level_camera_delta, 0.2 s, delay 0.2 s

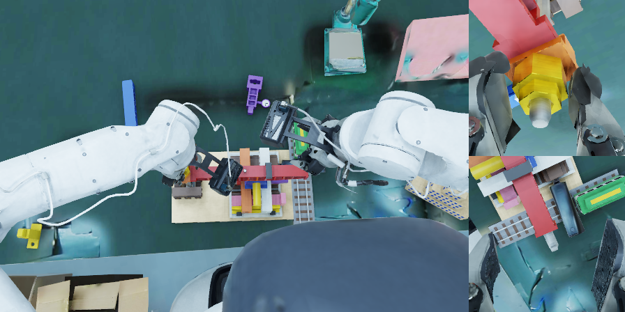R 125 731 214, -38 90 20, 37 -6 93, 62. L -112 858 198, -1 100 1, -45 0 -89, 34. Camera 1050, 0 97 26, 100 0 0

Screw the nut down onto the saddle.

R500500500500500500501 L500500500500504500466
